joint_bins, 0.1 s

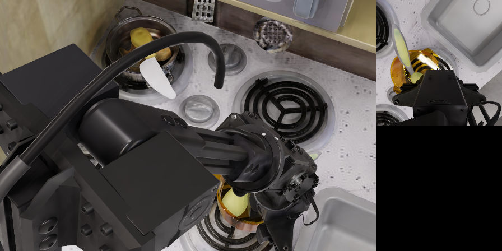R joints -23 13 41 7 30 21, 243 -99 59, 8 0 -100, -76 -65 -6, 20. Camera -5 -123 660, 46 22 -86, 42 -91 0

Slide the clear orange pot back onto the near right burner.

128 126 127 128 129 128 92
